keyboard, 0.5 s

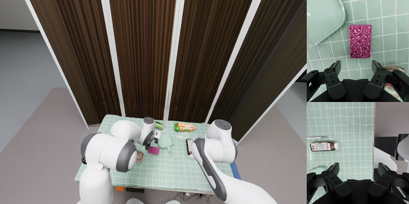R 324 832 352, 1 100 -2, -8 -2 -100, 85. L -5 1071 549, 1 100 -1, -19 -1 -98, 66. Camera 1142, 2 72 70, 100 -3 0

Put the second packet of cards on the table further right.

L> d28 f7 s12 x1
